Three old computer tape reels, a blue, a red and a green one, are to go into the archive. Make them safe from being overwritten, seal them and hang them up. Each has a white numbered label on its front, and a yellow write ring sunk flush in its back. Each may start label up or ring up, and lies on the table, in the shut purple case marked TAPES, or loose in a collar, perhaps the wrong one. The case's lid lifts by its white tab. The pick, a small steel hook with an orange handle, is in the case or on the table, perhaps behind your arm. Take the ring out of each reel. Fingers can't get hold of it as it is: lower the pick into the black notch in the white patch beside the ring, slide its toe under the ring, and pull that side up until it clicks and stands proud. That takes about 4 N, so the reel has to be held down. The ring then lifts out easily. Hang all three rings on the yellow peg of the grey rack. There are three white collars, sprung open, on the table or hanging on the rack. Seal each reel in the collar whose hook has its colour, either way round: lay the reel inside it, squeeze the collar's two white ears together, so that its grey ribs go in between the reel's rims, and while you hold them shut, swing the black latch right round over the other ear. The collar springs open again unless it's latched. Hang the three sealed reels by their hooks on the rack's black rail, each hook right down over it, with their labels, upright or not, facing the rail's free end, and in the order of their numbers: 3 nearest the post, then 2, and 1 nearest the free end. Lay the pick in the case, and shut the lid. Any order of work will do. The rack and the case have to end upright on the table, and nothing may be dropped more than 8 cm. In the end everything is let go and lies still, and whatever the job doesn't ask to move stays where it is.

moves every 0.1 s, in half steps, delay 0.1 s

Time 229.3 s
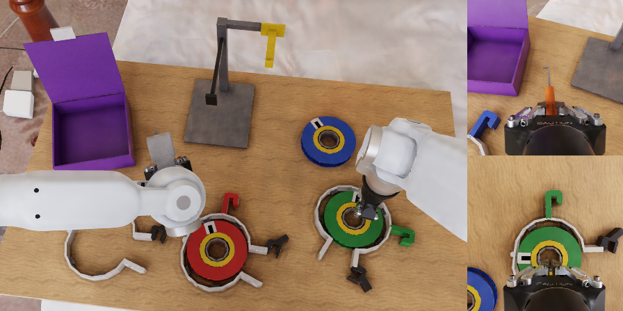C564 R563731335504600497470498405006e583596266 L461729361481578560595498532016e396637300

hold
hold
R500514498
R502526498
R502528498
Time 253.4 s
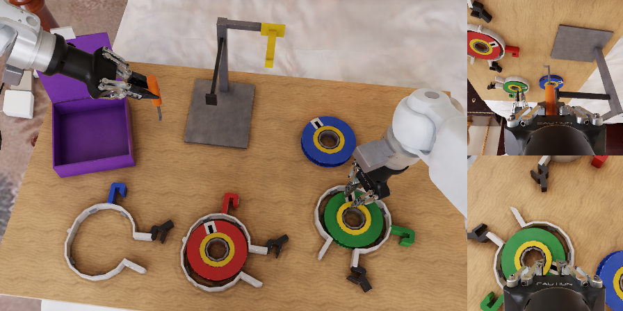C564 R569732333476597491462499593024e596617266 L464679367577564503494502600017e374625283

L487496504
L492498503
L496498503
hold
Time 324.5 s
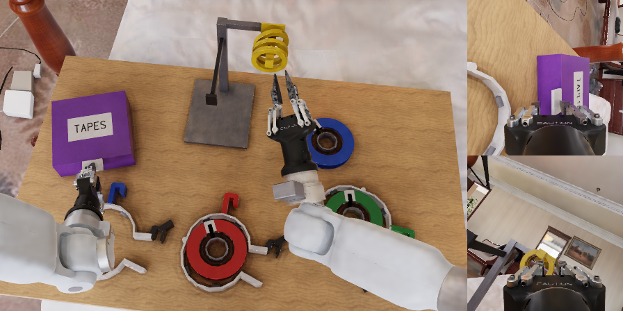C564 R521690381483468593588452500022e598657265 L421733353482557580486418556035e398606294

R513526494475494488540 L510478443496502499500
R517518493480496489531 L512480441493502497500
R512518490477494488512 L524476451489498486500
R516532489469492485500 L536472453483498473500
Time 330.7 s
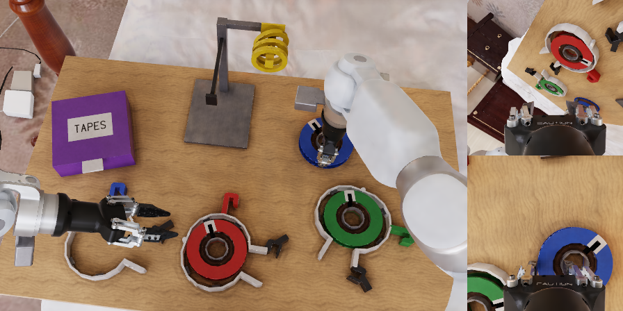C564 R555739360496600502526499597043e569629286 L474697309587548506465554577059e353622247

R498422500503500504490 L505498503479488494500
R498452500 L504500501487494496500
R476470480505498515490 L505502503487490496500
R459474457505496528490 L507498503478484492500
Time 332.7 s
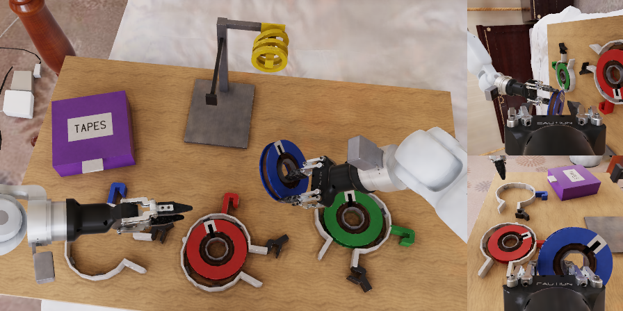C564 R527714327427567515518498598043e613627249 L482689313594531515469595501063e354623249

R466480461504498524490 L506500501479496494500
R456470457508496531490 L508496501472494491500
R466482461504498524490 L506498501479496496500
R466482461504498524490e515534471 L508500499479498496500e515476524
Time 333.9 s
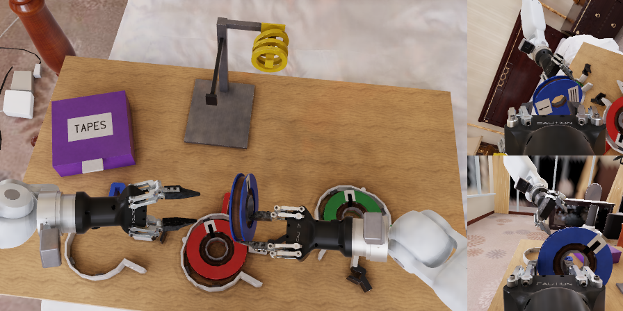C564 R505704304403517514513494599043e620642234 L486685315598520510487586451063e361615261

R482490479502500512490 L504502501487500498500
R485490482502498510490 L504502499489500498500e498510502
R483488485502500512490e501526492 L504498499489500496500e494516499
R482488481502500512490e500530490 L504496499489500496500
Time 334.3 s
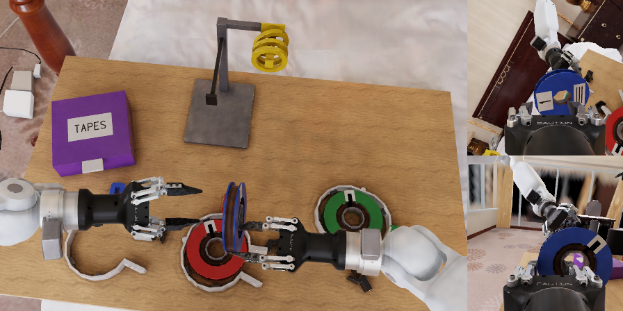C564 R501703299401507514513493599043e620645233 L487685316598518508490581442063e363614264

R487488484502500512490 L504498499491500498500
R490490490502500510490 L504500497493500497500
R490492490501498508490 L502500498493500497500e493516497
R488490490501498508490 L502498500493500497500e491518494
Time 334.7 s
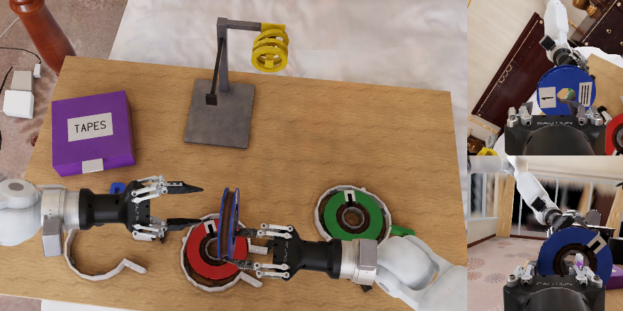C564 R498701296401500513513493599043e621649232 L488684316598516508492578437063e363615265

R488492490501500508490 L502496502493500497500
R490492492501500508490e500524490 L502498500494500499500
R495496493e500522490
R498498500 Le493512495
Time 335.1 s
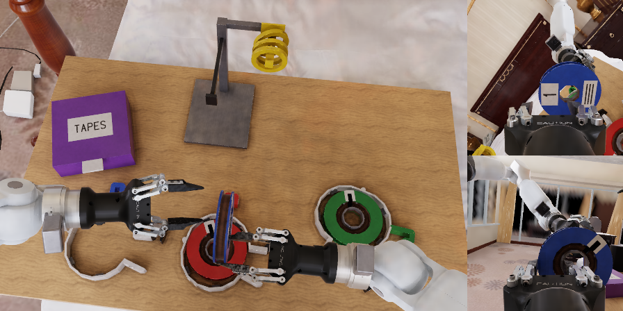C564 R496700294401495512513492599043e620651232 L488684317599515508494575434063e362617265

Le493512495
hold
hold
hold
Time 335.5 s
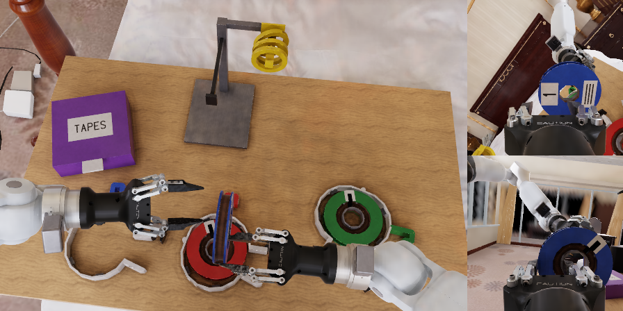C564 R496700294401495512513492599043e620652231 L488684317599515507493575434063e362618264

hold
L518500497
L532498496
L533498494502500500500
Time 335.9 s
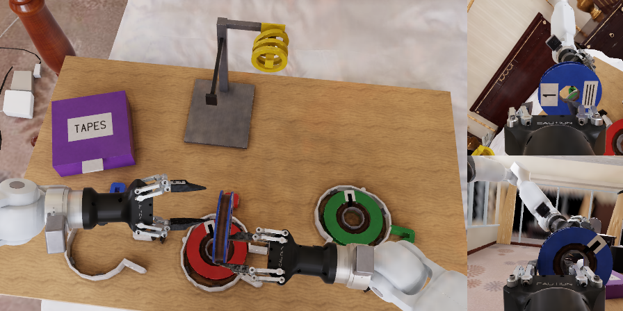C564 R496700295401495512513492599043e620652231 L490684316599515508493575434063e362618265

L528498495e499518506
L524500496e494522503
L518498499
L516500497
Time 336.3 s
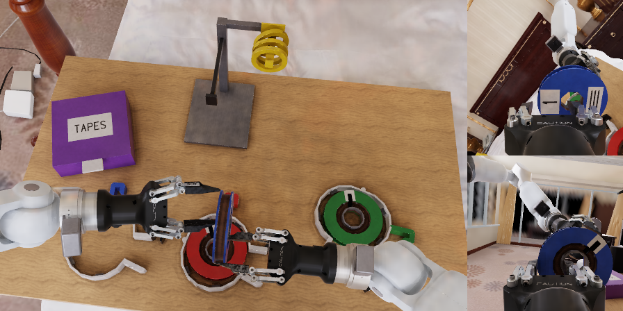C564 R496700295401495512513492599043e620652231 L495684316599515508494575435063e363619268

L516500497
L516498497
L512498498e496516501
L510500498e493520497
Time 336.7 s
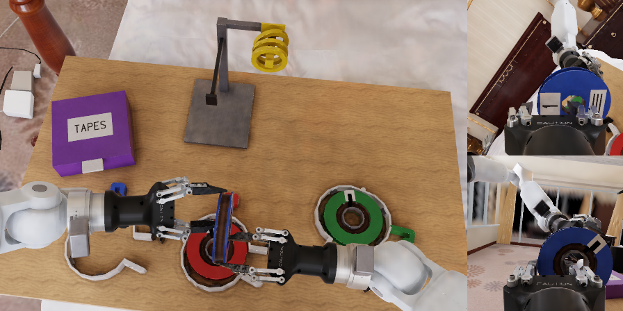C564 R496700295401495512513492599043e620652231 L498683315599515508494575435063e364619269

L504500501500500500460
L502500500500500500460
L500500500500500500460
L502498500500502500460
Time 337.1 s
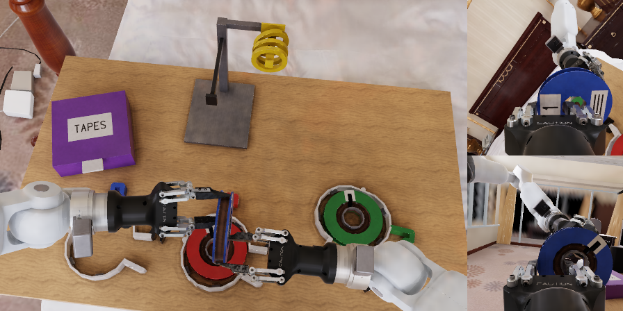C564 R496700295401495512513492599043e620652231 L499684315598515508493575435046e364621269

L502498500500500500460
L500500498500500500460
hold
hold
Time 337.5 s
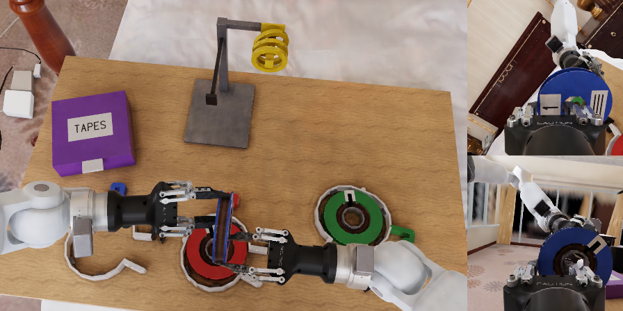C564 R496700295401495512513492599043e620652231 L499684315598516508493575435046e364621269

hold
hold
R502500500500500500514
R502500500500500500512
R500500500500500500510
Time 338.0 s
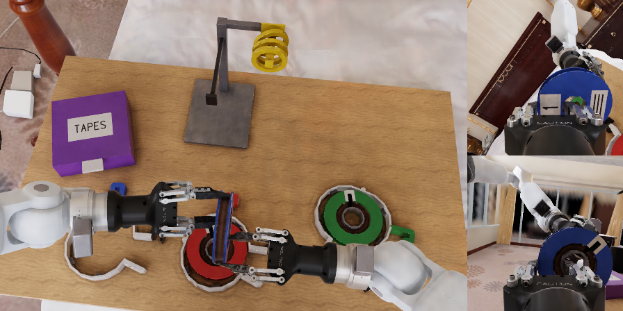C564 R496700295401495512513492599047e620652231 L499684315598516508493575435045e364622269

L500498502500500500460
L500498502500500500460
L500498502500500500460
hold
R520500498
R540502495
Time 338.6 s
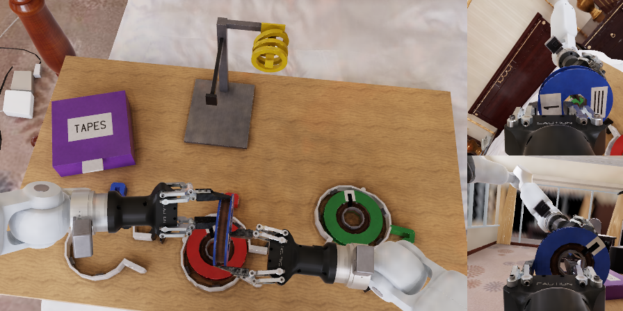C564 R496700294401495512512492599053e620652230 L499684315599516507493575434043e363621269

R560502495 L484504503503502506490
R568502494 L468508504506504509490
R555502498e509506460 L469506508505502507490e476520468
R525502502e503514473 L472514505511506516490e480516471
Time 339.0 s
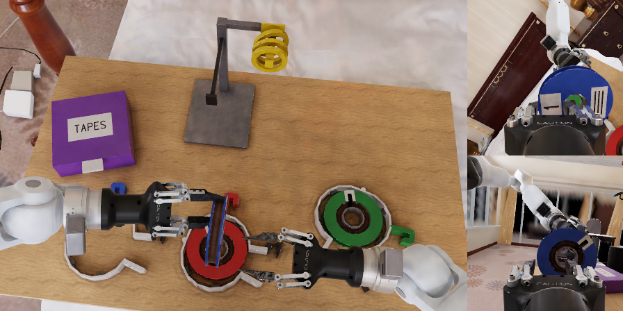C564 R508700293401495512513492599053e622650225 L496684315598519505488576436043e362621266

R506502499 L472518503517512525490
L470516505520514529490
L470520505520514531490
L470524503520514531490
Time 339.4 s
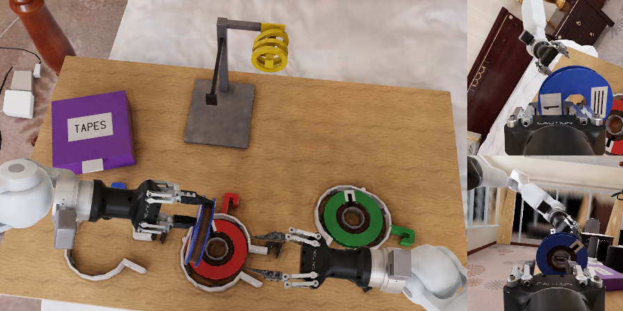C564 R510700293401495513513492599053e623652222 L490689314593537499468579447043e360621262

L470522503520514531490e496498491
L470524503518512531490e497500492
Re500514490 L474518503520512529490
Re500516488 L473520499520516529490
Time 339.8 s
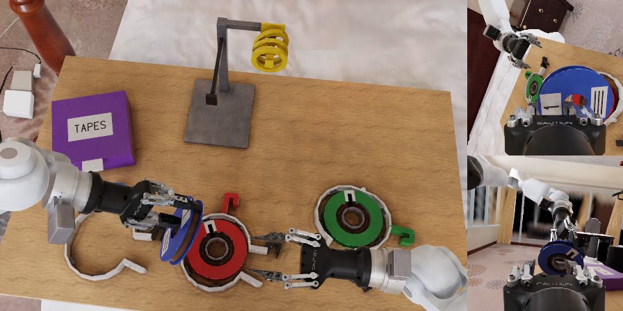C564 R510700293401495512513492599053e623652222 L484695314581558497445575463043e360619261

L473520499520516529490
L471522499520514531490
L471522499518514531490
L469526498518516531490e508490509
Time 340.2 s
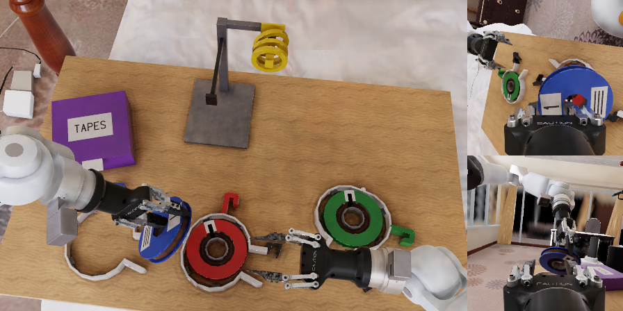C564 R510700293401495512513492599053e623654221 L478701313566575498426564480043e361614262

L465528498518516531490e505496507
L467528496518514529490
L463532497520514529490
Re498512490 L458536495520516531490
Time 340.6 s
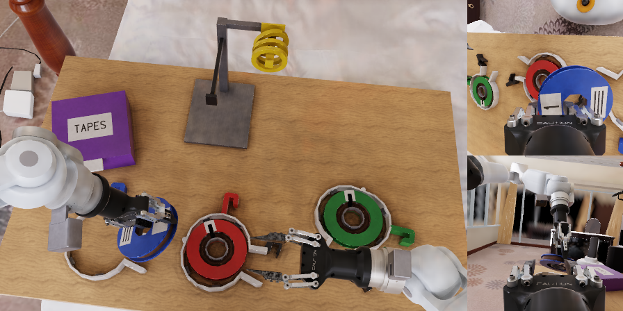C564 R510700293401495512513492599053e623654221 L470707313547588503412547497043e363612263

Re498514490 L454540494518516531490
L450542493516514530490
L444546494515512526490
L458536493510508519490
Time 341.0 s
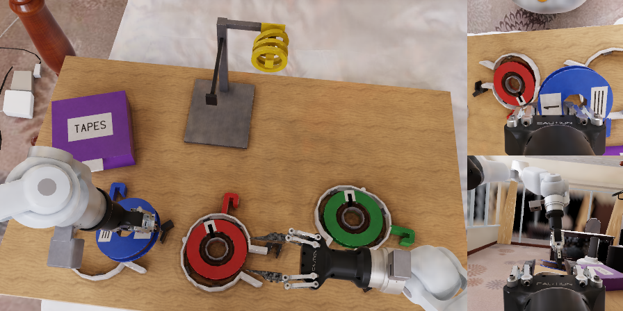C564 R510700293401495512513492599053e622656220 L459716313527595512404526512043e365609265

L460536491507506517490
L452540495510508519490
L453542490507508517490e489524496
L464534492506506513490e489524498
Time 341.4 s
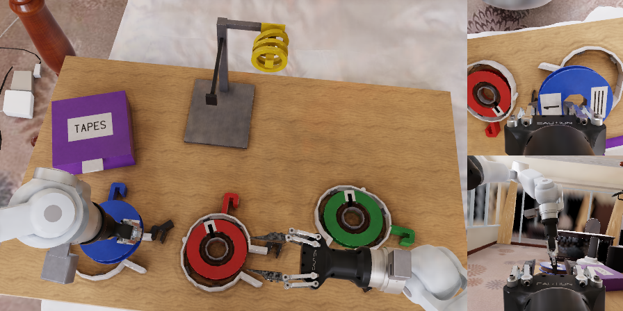C564 R510700293401495512513492599053e622656219 L450724312515597518403512519043e364611265

Re499512492 L479528494505504507490
Re499512492 L485526495503502506490
L486526492501502504490
L487520496501502504490
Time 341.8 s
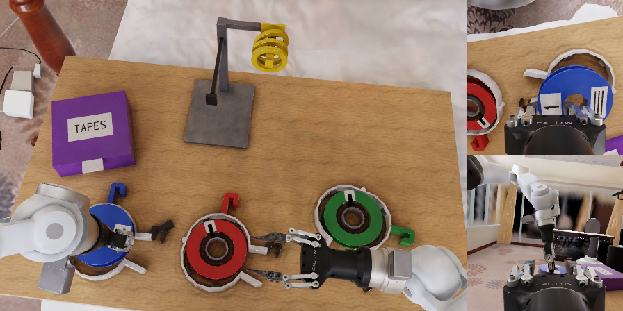C564 R510700293401495512513492599053e622657219 L445729312510597521403505523043e363614265

L491518496501500504490
L492516499
L491516498501502504490
L491516498
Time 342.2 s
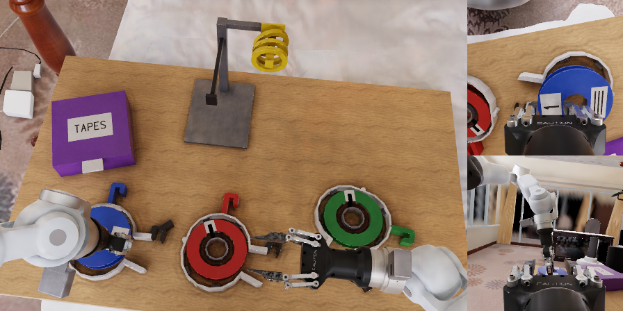C564 R510700293401495512513492599053e622657219 L443732312508597522403503524043e364615266

L492514499502500502490
L494508499
Re499510494 L497504496
Re499508494
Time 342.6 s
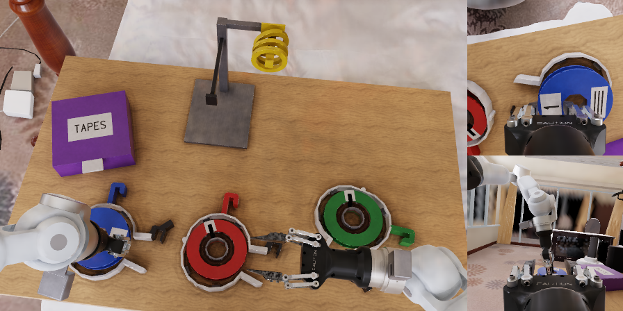C564 R510700293401495512513492599053e622657218 L442734311507597523403501524043e364615266

hold
hold
L498504500500504502490
L498504500500506502490
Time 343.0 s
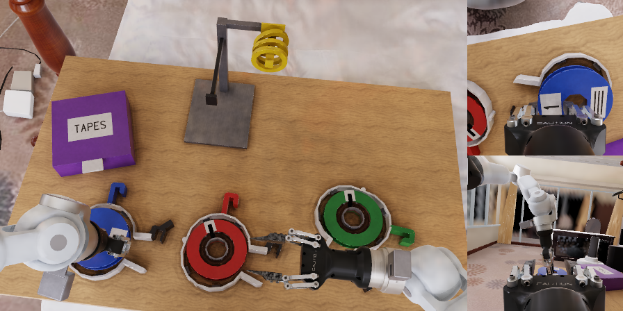C564 R510700293401495512513492599053e622658218 L442734312507597523403501525043e364615266

L498504498500508502490
L496504503501510504490
L498504500
L498504502
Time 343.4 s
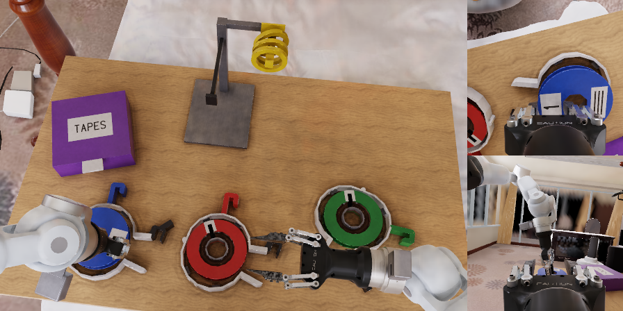C564 R510700293401495512513492599053e622658218 L441735311506597523405499530043e364615266

L500510502
L500514502
L498512500
L498510502
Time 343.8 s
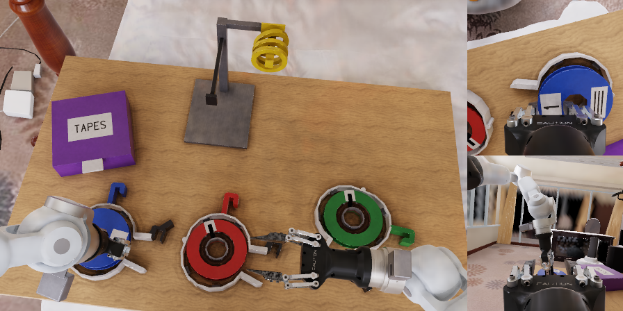C564 R510700293401495512513492599053e622658218 L441737311506597523405499530043e365615268

L500514502
L500512502
L500510500
L500512502
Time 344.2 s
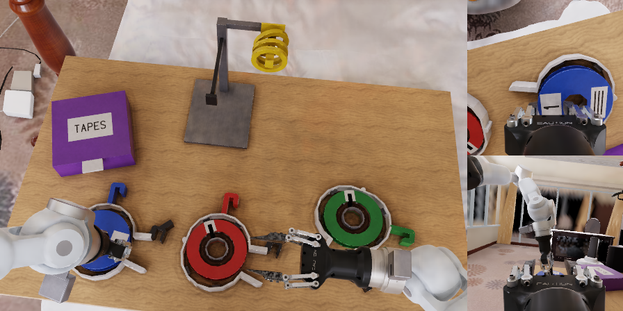C564 R510700293401495512513492599053e622658218 L441739311506597523405499530043e365616269

L500510502
L498510502
L501514504
L500512502
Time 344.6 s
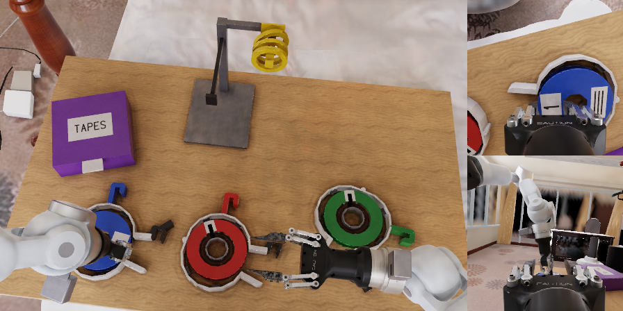C564 R510700293401495512513492599053e622658218 L441741311506597523405499530043e366617270

L500510502
L500512502
L500500500
L500500500
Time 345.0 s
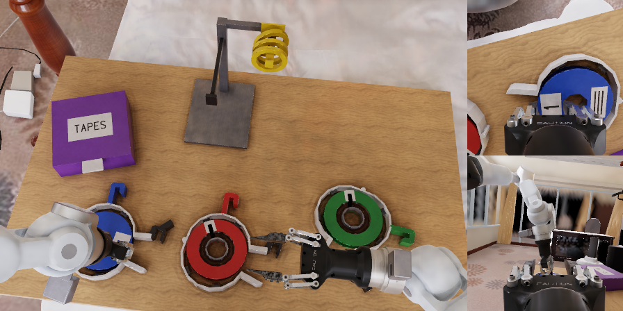C564 R510700293401495512513492599053e622658218 L442743312506597523405499530043e366617271

hold
hold
hold
hold
R478518512501494486460 L500500500500500500514
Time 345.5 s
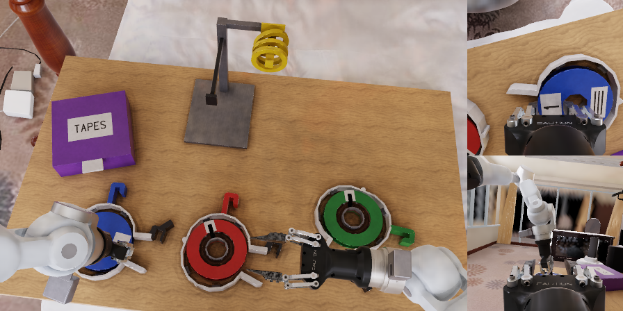C564 R510700293401495512513492599053e622659219 L442743312506597523405499530043e366617271

R457536522500488469460 L500500500500500500513
R450530529502486469460 L502470500500494498511
R456530526505488471475 L502440500498488498500
R471520518503492481489 L505446505500490498500
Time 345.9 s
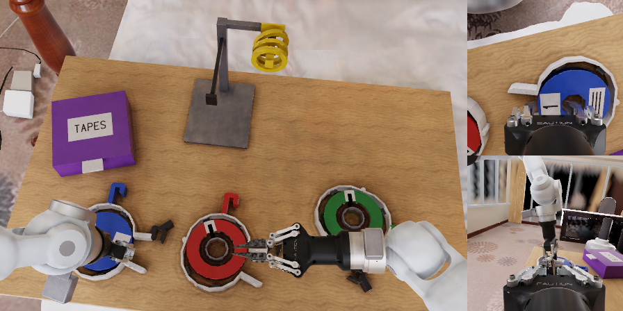C564 R503707297401515504503490599005e620660227 L441739311506597522404500527054e366616270

R467520520502490479500 L509470504497482496500
R460538526502488469500 L508486499493468495500
R448534528504484469500e461510578 L509488504493464495500e506506511
R450538527502484467500e456510581 L509494502491464494500e504510511
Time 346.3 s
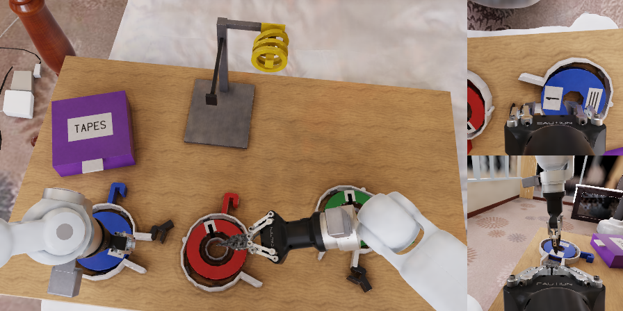C564 R497713301406534496492489599000e615660240 L443733311505598518400503509054e366614269

R449536530502486469500 L509496502491462494540
R449534530504486469500 L507498503491462496540
R452538529504486467500 L507498503493464495531
R450538529504486467500 L506498501493464495513
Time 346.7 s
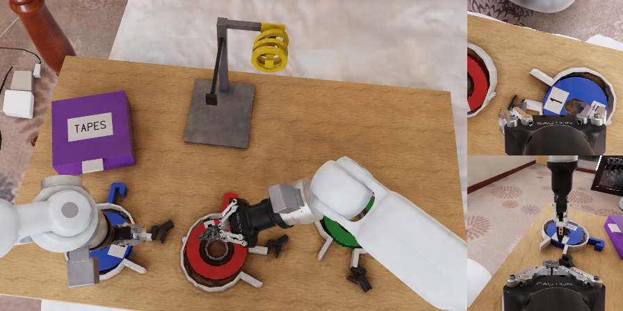C564 R487721307418555487479491597000e603660257 L446733311505599512402507480089e367615271

R452540529502486467500 L508500501491462496500
R456536526502486469500 L506500501491466496500e499518506
R473522521502492479500 L503500504495480497500e494518501
R479518518501494484500 L504500501495482497500
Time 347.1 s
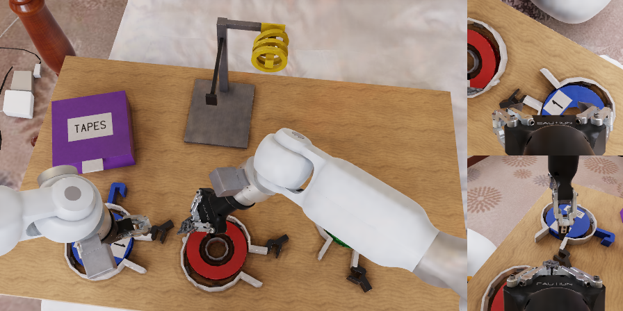C564 R479727313433572481468496595000e588656274 L448732311506600508410508457096e368616273

R481524518501494482500 L504500499495480497500
R476518515503492483500e445496532 L502500502495482497500
R484516515502494487500e458498524 L502500500498486498500
R486510511501498492500 L502498502498490498500
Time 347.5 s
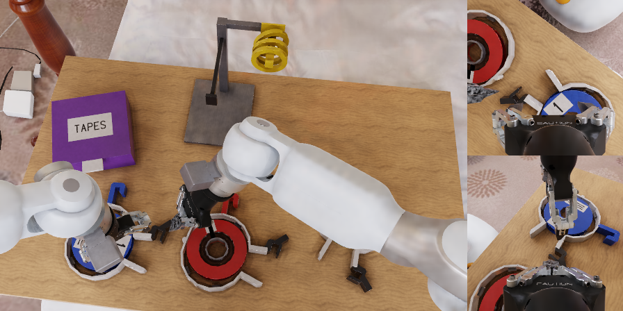C564 R475730316444580479463499593000e578654280 L449732311507600505417509445096e368618273

R495506507 L506500497493480497500
L506500499491466496500
R503500504 L506500501491464496500
L506500501493464495500
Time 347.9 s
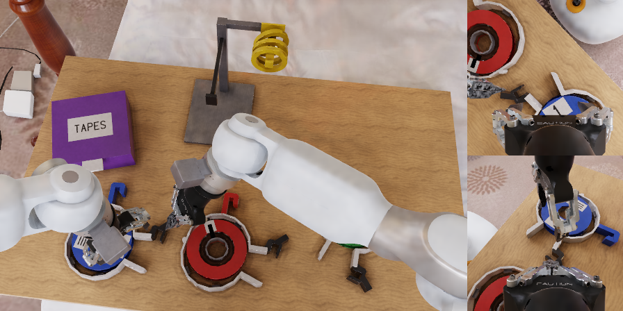C564 R473731317446581478463500593000e575654282 L450732311509600502427508433096e368618274

L508500501493462493500e489526496
L508500499491462494500e489528496
L508500501489462494500
L508500501491462494500
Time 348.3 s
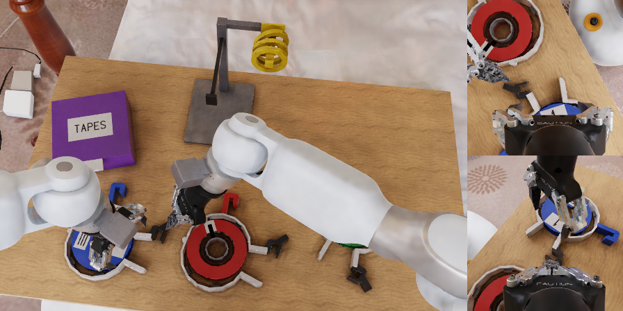C564 R473731317446581479463500593000e575654282 L452732312514599497451504413096e366623273

L507502503491462494500
L508502499491462494500
L504500501495478497500
hold
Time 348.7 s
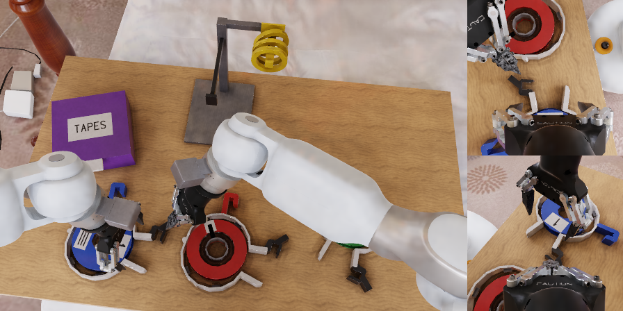C564 R473731317446582479463500593000e575654282 L453733312519598495476500403096e365625273

hold
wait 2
L502512500
L502524500
L502522498
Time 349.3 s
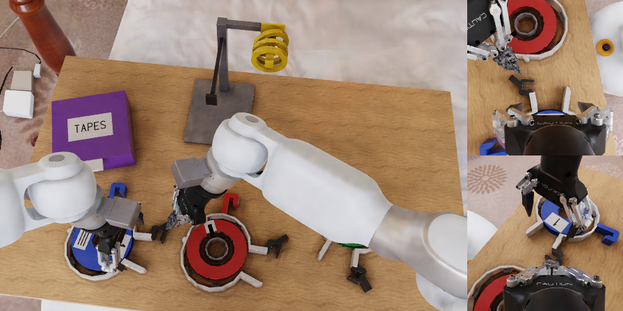C564 R473731317446582479463500593000e575654282 L454734313519598495477500403096e365626273

L502518498
L500518498e510488510
L500518498e512486512
L496516501
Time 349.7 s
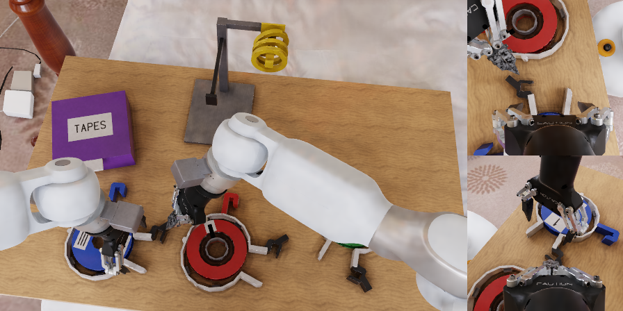C564 R473731317446582479463500593000e575654282 L454738312519598495477499403096e367626275

L498512500
L500512498
L500512500
L500508500500502500460e509488506
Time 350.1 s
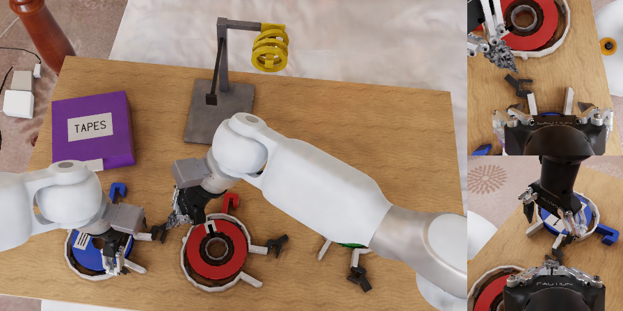C564 R473731317446582479463500593000e575654282 L454740313519598495477500403096e367625276

L498502498500500500460e507486505
L496500501500500502460
L500500498500500502460
L500502498500500500460
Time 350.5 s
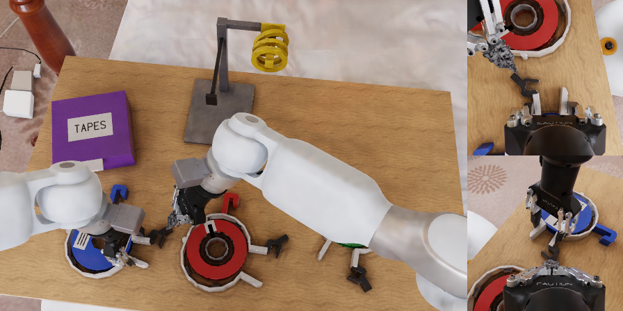C564 R473731317446582479463500593000e575654282 L454740313519598495477500403051e368624276

L500500498500502500460
L498500500500500500471
L500500500500500500481
L500500500500500500481
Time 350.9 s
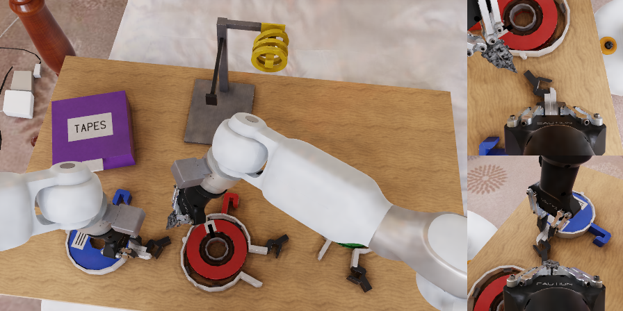C564 R473731317446582479463500593000e574654282 L454741312519598495477500403020e368624277

L500500500500500500481
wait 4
R477514498
R453528498
R453542497
R469546498
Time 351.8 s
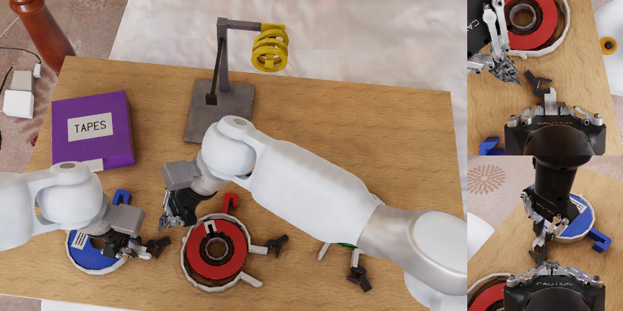C564 R468734317446581479462499593000e571656283 L454741312519598495477500403020e368624277

R495540493
R507530484
R519516482
R525506479e530514484
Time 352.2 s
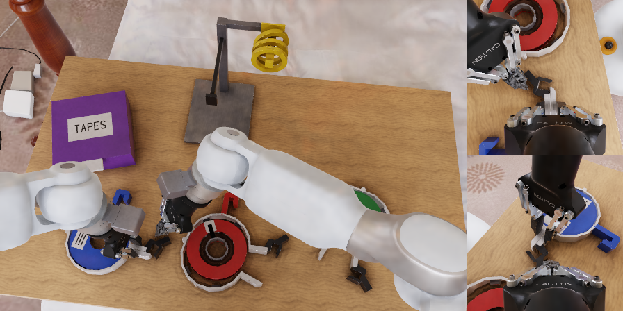C564 R467741315446582479463500593000e569659283 L454741312519598495477500403020e368624277

R524500477e531514482
R519500472
R508500466
R502500465
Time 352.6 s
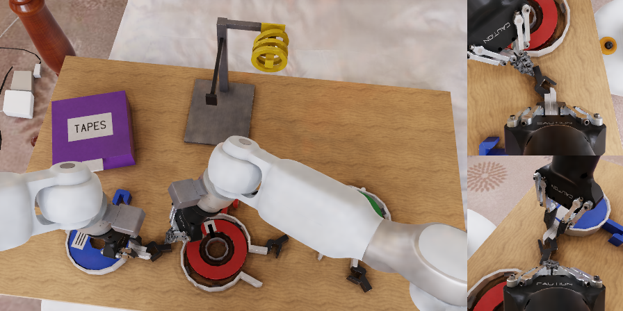C564 R472741311446582479463500593000e575661280 L454741312519598495477500403020e369624277

R497500474
R494500479
R494500481
R494500479
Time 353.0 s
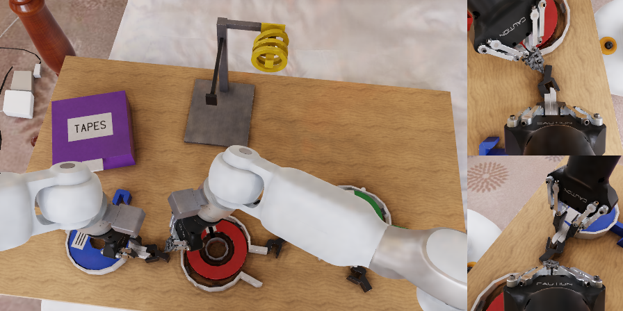C564 R471741307446582479463500593000e577661279 L454741312519598495477500403020e369624277

R494500481
R493502483
R492502487
R492502489
